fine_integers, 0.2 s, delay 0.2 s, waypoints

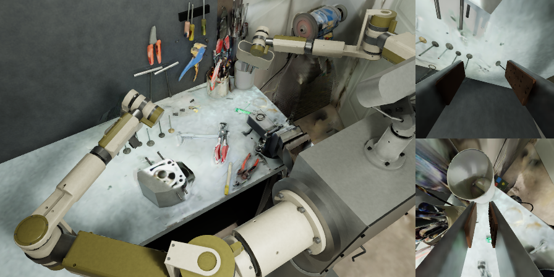R 758 -289 159, 38 -18 -91, -77 -61 -20, 16. L 575 376 235, 33 16 -93, -43 90 0, 59. Camera -121 442 1069, 54 -31 -78, -50 -86 0
75764,-28950,15873,-27301,13867,-6714,1649,57519,37602,23453,-6041,27015,1206,5943

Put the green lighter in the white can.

71949,-25567,13873,-22936,20929,-4523,1629,57423,37586,23312,-6075,27024,1237,5980
